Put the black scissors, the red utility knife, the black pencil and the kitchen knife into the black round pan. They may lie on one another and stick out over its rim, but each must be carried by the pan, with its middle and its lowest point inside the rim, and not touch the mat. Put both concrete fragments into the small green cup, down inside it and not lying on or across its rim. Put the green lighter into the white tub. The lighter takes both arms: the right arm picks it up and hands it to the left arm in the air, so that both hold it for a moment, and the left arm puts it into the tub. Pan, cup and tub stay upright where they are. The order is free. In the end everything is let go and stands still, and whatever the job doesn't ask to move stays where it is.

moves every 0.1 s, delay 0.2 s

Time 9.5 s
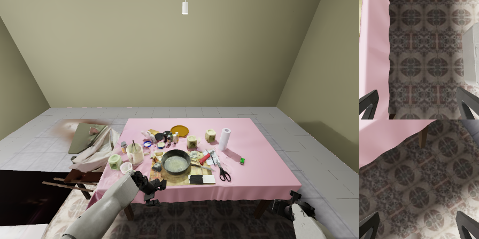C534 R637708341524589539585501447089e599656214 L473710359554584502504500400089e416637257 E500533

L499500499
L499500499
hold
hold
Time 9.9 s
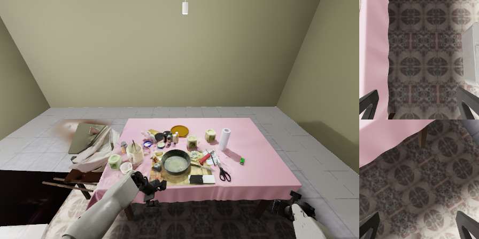C534 R637708341524589539585501447089e599656214 L473711359553585502504500400089e416637257 E500533

B505501500
B510501500
B514502500
L499498501 B518502500
R500498501 L500497501 B519503500
L500497501 B520503500
L500497501 B520503500
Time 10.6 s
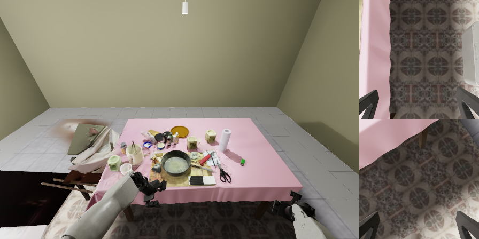C533 R635706342525589539584500446089e595654216 L472709363553585501502500400089e413634262 E500533

L500497500 B520503500
R500498501 L500498500 B520503500
L500498500 B520503500
L501498500 B520503500
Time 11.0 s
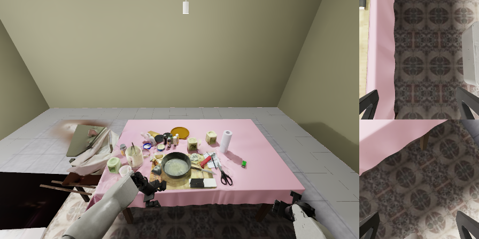C534 R639708342524589539584500446089e600656216 L475711362553585502503500400089e418636260 E500533

L501498500 B520503500
L500497501 B520503500
L500497501 B520503500
B520503500
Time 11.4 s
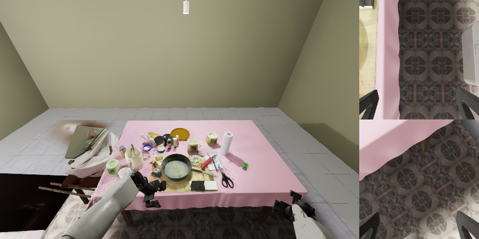C533 R633704340525589539584500445089e592652214 L469707362553585501502500400089e410632261 E500533

B520503500
B520503500
B520503500
B520504500
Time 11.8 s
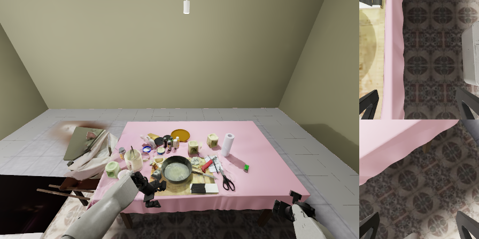C533 R637706341525589539584500445089e596654215 L473710362553585501502500400089e414635261 E500533

B520504500
B520504500
B520503500
B520503500
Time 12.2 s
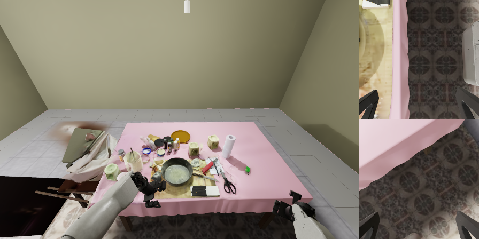C533 R639705339525589539584500445089e598653214 L475708361553585501502500400089e417633260 E500533

B520503500
B520503500
B520503500
B520503500
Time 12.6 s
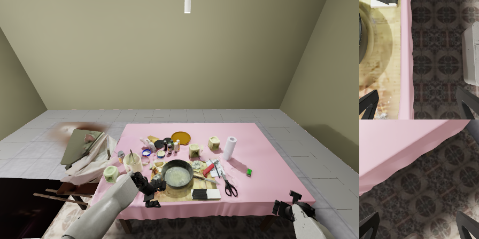C533 R637706343525589539584500446089e597653217 L473709364553585501503500400089e415634262 E500533

B520503500
B520503500
B520503500
B520503500
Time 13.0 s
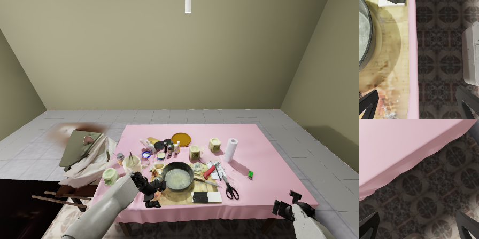C533 R639706340525589539584500445089e598654214 L475710362553585501502500400089e416635261 E500533

B520503500
B520503500
B520503500
B520503500
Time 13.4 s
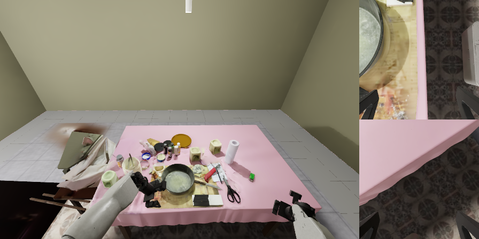C534 R642705338525589539584500446089e602653212 L478708358553585501503500400089e420633257 E500533

B520504500
B520504500
B520504500
B520503500
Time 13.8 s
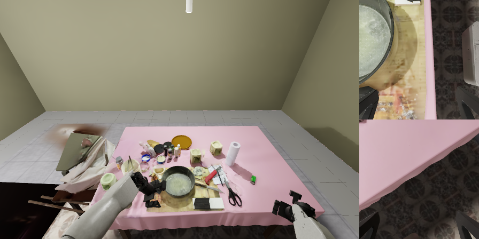C532 R638703343525589539584500445089e597651217 L474706364553585501502500400089e416631263 E500533

B520503500
B520503500
B519503500
B519503500
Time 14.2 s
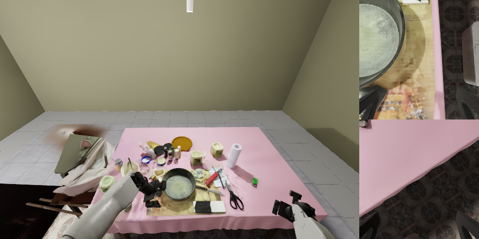C533 R639704342525589539584500446089e598652216 L475708363553585501502500400089e416633262 E500533

B520503500
B520503500
B520503500
B520503500
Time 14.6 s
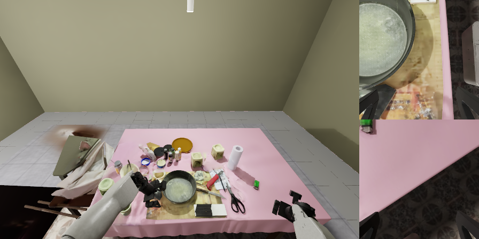C533 R635707341525589539584500446089e595654215 L471710362553585501502500400089e413635261 E500533

B520503500
B520503500
B520503500
R500498500 B520503500
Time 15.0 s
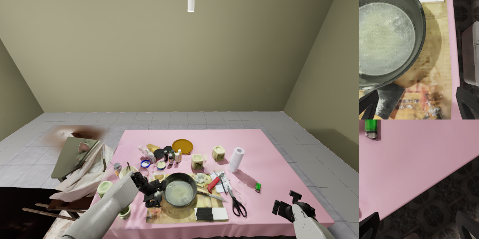C533 R637706340525589539584500446089e597654214 L473709361553585501502500400089e415635260 E500533

B520503500
R500498500 B520504500
B520504500
B520504500
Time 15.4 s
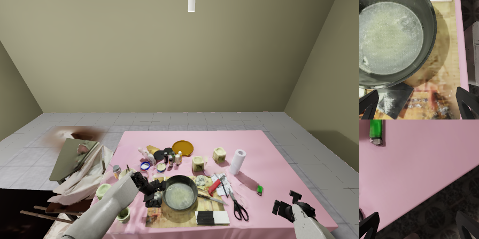C534 R637707337525589539584500445089e596655212 L473711359553585501502500400089e414636258 E500533

B520503500
R500498500 B520503500
B520503500
B520503500
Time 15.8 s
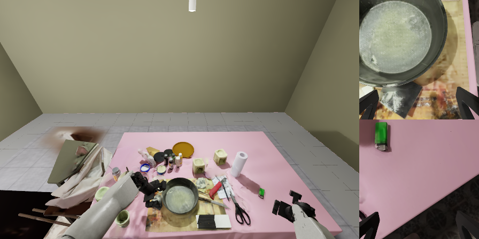C534 R637708340525589539584500446089e598655214 L473711360553585502503500400089e415636259 E500533

R500498500 B520503500
B520503500
R500498500 B520503500
B520503500
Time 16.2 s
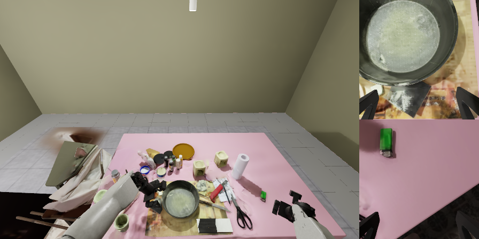C533 R637706341525589539584500445089e596654215 L473709362553585501502500400089e414634261 E500533

B520503500
B520503500
B520503500
B520503500
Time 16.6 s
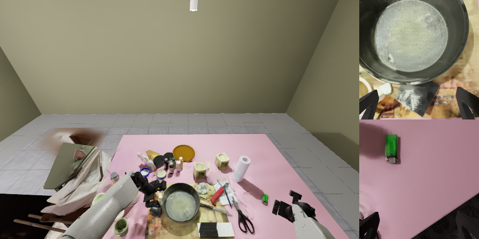C533 R634707343524589539584500446089e595654217 L470710363553585502503500400089e413635261 E500533

B520503500
B520503500
B520504500
B520504500
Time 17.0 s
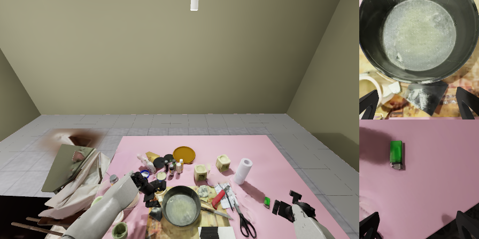C533 R635709337525589538584500445089e594656211 L471712359553585501501500400089e412637258 E500533

B520504500
B520503500
B520503500
B520503500
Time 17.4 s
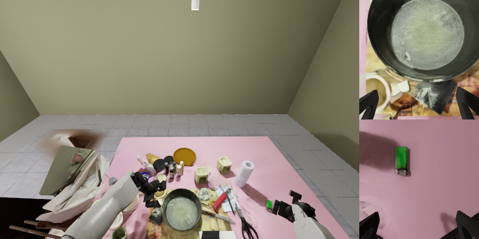C533 R641705338525589539584500446089e601653212 L477708359553585501502500400089e419633258 E500533

B520503500
R500498500 B520503500
B520503500
B520503500
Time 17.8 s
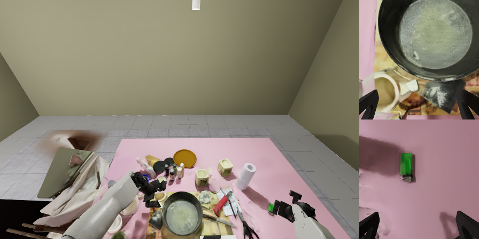C533 R637706345525589539584500446089e596654219 L473709366553585501502500400089e414635264 E500533

B520503500
B520503500
B520503500
B515503500
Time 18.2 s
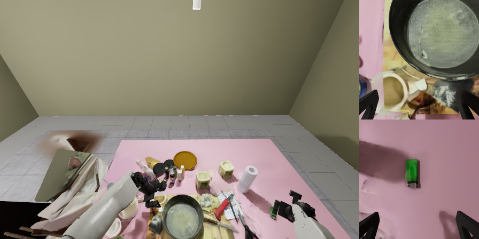C533 R637705344525589539584500446089e597653218 L473708364553585501503500400089e415634263 E500533

B510502500
B505502500
hold
hold
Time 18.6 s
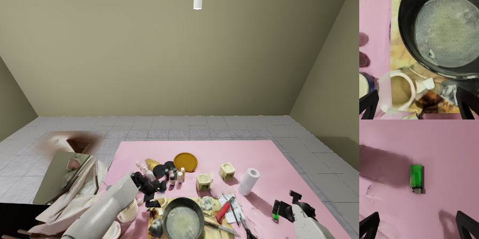C534 R639707338525589539584500446089e598655212 L475710359553585501502500400089e416635257 E500533

hold
E501644
E501644
R500498500 E501601
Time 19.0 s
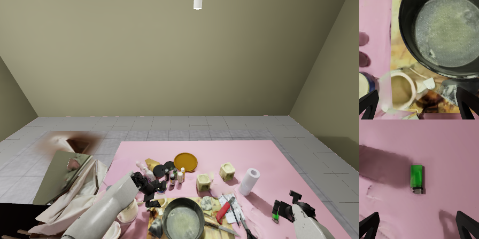C534 R639707338525589539584500446089e598655212 L475710359553585501502500400089e416635257 E500537

E501527
hold
hold
R500498500 L500515496500502499460
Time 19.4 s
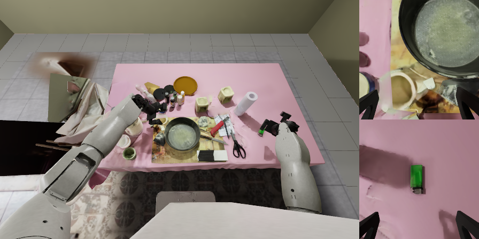C562 R638698335525589538583500444089e596646210 L475701359553585500501500400089e415626258 E500562

L499530493500503499460
L499546490499503500468
L506552487498504500489
L510545490
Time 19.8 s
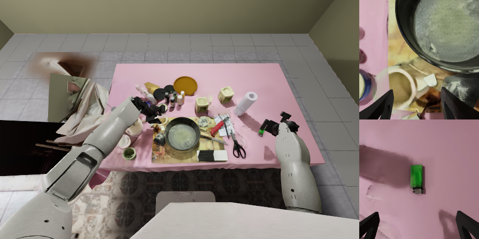C562 R638698335525589538583500444089e596646210 L472708358553585500499501400049e417627259 E500562

L510535494
L508520500
L505511503
L503506502
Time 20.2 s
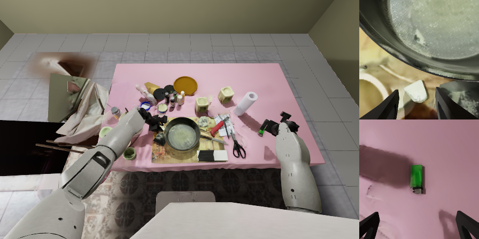C562 R638698335525589538583500444089e596646210 L474727352553585496496498400042e426630260 E500562

L502505500
L502503500
L502502500
L502501500
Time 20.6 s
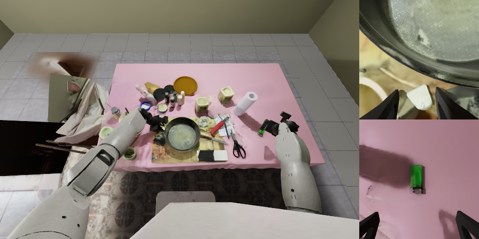C562 R638698335525589538583500444089e596646210 L475729353554584496495498400042e429630262 E500562

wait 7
R500498501
hold
hold
L500499500501500500460
L500499500501500500460
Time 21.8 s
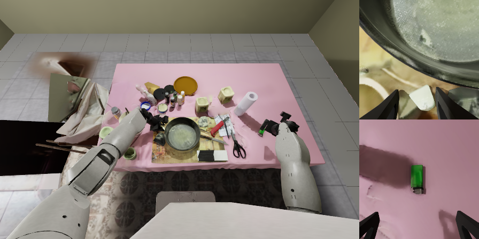C562 R638698335525589538583500444089e596646210 L475729354554584497495499400042e429630262 E500562

L500499496498501500473
L499500496498500500477
L500499498499500500477
L500499498500500500477
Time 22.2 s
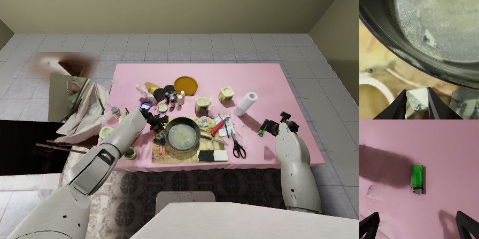C562 R638698335525589538583500444089e596646210 L476729355553585498496501400024e429630262 E500562

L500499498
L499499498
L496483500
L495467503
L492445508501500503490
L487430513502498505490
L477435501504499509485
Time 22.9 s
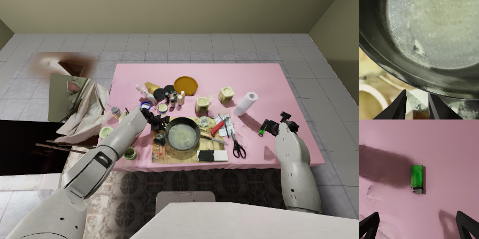C562 R638698335525589538583500444089e596646210 L477724351552585494495497400020e425630259 E500562

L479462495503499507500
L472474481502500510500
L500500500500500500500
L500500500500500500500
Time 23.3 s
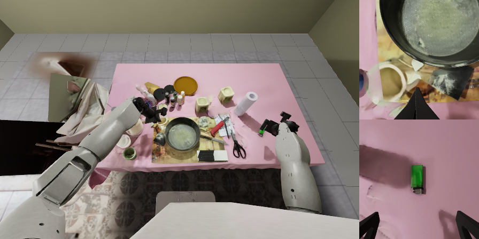C562 R638698335525589538583500444089e596646210 L470703352543590498497499400000e411625255 E500562

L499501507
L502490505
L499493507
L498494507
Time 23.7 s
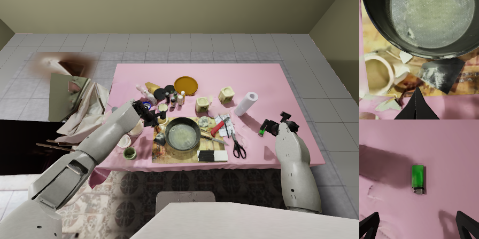C562 R638698335525589538583500444089e596646210 L469706348541591496497496400000e409626253 E500562

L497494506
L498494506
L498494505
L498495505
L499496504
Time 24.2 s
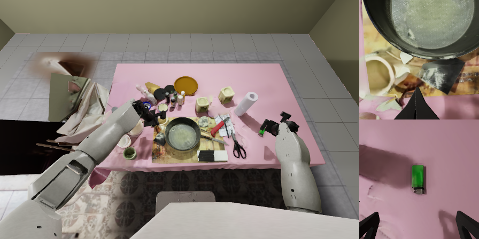C562 R638698335525589538583500444089e596646210 L469705348541591496497497400000e409625253 E500562

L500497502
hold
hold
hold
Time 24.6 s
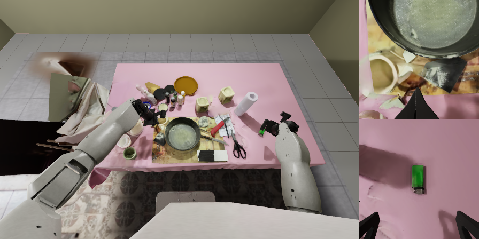C562 R638698335525589538583500444089e596646210 L469705349541591497498498400000e409625253 E500562

L500499500500500500540
L500498500500500500540
L500498500500500500538
L500498500500500500517
L500499499500500500505
hold
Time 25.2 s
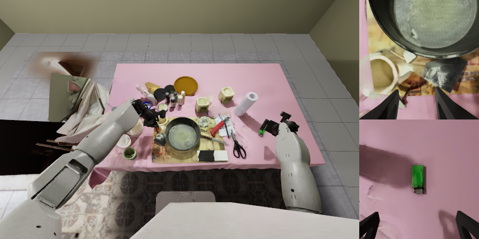C562 R638698335525589538583500444089e596646210 L469705349541591497498498400044e409625254 E500562

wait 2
L505506504499509496500
L510514508498518491500
L515521513497523488500
L524518514498523487500
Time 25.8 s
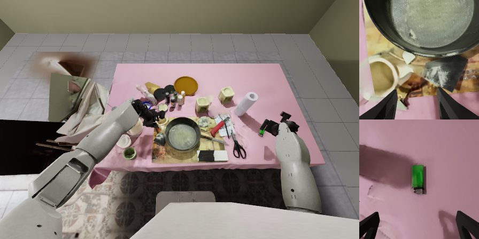C562 R638698335525589538583500444089e596646210 L468707350544590493488498401046e411625256 E500562

L523511512498517490500
L523518509498512493500
L522525505499510494500
L514522501499506497500
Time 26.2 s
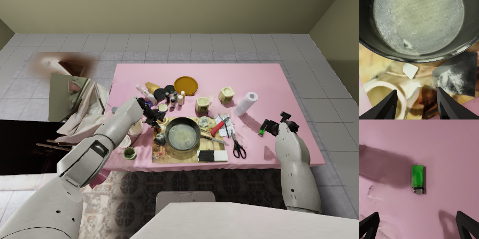C562 R638698335525589538583500444089e596646210 L473715354552582477461499408046e426624269 E500562

L517518498499503499500
L517518498
L509519495
L510512498
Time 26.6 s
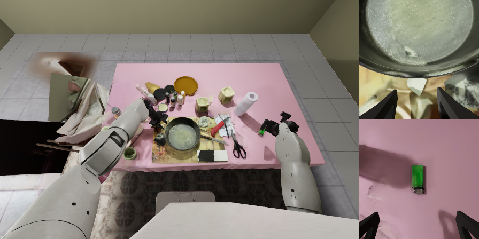C562 R638698335525589538583500444089e596646210 L478724354553580472454500411046e440623277 E500562

L509506500
L507503501
L507501500
L504500498
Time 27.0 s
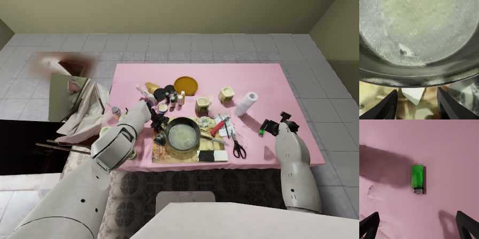C562 R638698335525589538583500444089e596646210 L479729353553580472454499411046e448622281 E500562

L502500498
L503500498
L502500498
L502500498
L502499499
L502499498
L502499499
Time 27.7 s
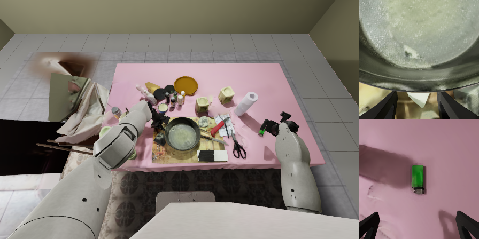C562 R638698335525589538583500444089e596646210 L480729354553580472454500411046e450621281 E500562

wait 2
L502499499
L501499499
hold
L503499497
L505499496
L502499495
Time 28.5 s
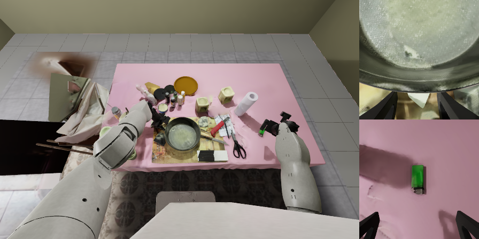C562 R638698335525589538583500444089e596646210 L480729354553580472454500411046e449622281 E500562

L497499497
L495499499
L495499500
L495499500
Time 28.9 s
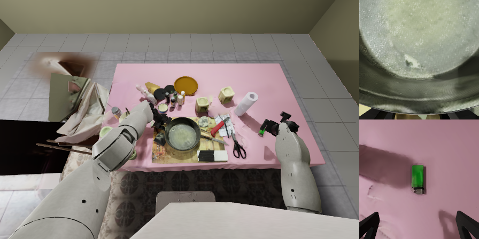C562 R638698335525589538583500444089e596646210 L483729353553580472453500412046e448623280 E500562

L495498500
L495498500
L496499500
hold
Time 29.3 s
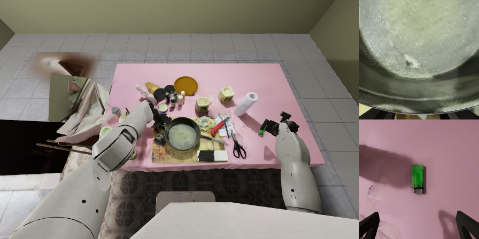C562 R638698335525589538583500444089e596646210 L483729353554580472454500411046e448623280 E500562

hold
L498498500
L498498500
hold
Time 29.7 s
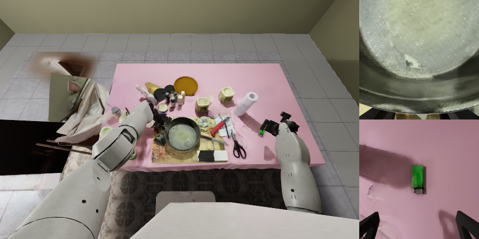C562 R638698335525589538583500444089e596646210 L483729353554580472454501411046e448623280 E500562

hold
R500498500
hold
L499499500
L498499500
R500498500 L497499501
L497498501
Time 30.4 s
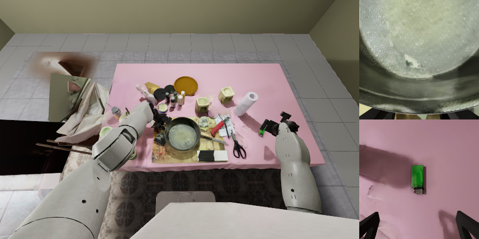C562 R638698335525589538583500444089e596646210 L483729353554580472454500411046e448623280 E500562

L497498501
R500498500 L496498502
L497498501
L497498501
